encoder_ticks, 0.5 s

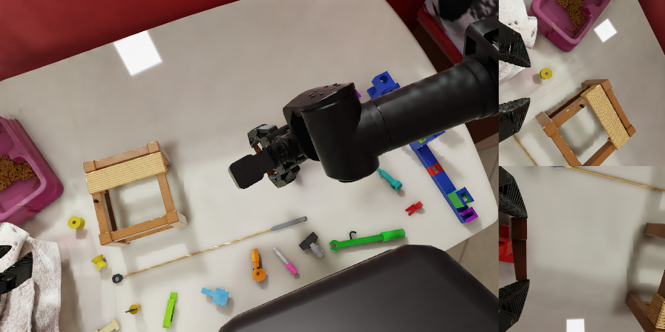R joints -74 -39 104 -123 -30 63 17, 359 -68 139, 18 21 -96, 96 18 22, 74. L joints 45 52 45 -131 24 57 -48, 317 430 241, 41 -29 -86, -57 -82 0, 40. Camera 168 29 942, 23 -8 -97, -33 -94 0
1204,1605,3230,646,1704,2765,2245,74,2565,2639,2554,561,2323,2697,1504,40

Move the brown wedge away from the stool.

1073,1646,3389,657,1804,2766,2330,33,2565,2639,2554,561,2323,2697,1504,40
